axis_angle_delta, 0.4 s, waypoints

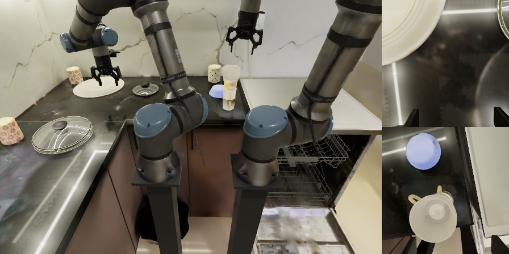R 442 -147 285, 4 8 -100, -17 -98 -8, 87. L 509 529 95, -1 1 -100, 1 -100 -1, 87. Camera -560 5 579, 82 7 -57, 7 -100 -3

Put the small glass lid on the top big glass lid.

right position: 0.0 0.0 0.0
left position: 12.6 -12.6 -2.0; rotation: -0.03 -0.01 -1.00 17.2; gripper: 8.7
